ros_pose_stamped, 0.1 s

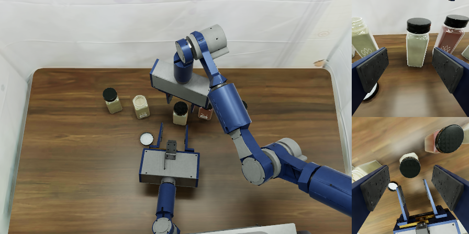R 458 -19 140, 0 0 -100, -49 -87 0, 61. L 401 7 74, 91 -18 -38, -19 -98 1, 64. Camera 64 37 1205, 32 -3 -95, -10 -99 0
right_pose: {position: {x: 0.4579, y: -0.0193, z: 0.1403}, orientation: {x: -0.968, y: 0.253, z: 0.001, w: 0.002}}
right_gripper: {position: 0.0614}
left_pose: {position: {x: 0.4015, y: 0.0072, z: 0.0740}, orientation: {x: 0.828, y: -0.076, z: 0.552, w: 0.056}}
left_gripper: {position: 0.0640}

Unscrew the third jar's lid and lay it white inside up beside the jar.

right_pose: {position: {x: 0.4580, y: -0.0193, z: 0.1402}, orientation: {x: -0.967, y: 0.253, z: 0.001, w: 0.002}}
right_gripper: {position: 0.0608}
left_pose: {position: {x: 0.4033, y: 0.0011, z: 0.0711}, orientation: {x: 0.828, y: -0.073, z: 0.554, w: 0.055}}
left_gripper: {position: 0.0647}
